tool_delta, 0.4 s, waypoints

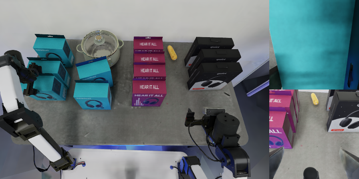R 299 629 214, 0 61 79, 100 0 0, 88. L -469 756 392, 0 99 14, 0 -14 99, 79. Camera 945, 3 90 44, 100 -4 0

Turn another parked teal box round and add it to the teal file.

R500500500500500500501 L498489515519499499460
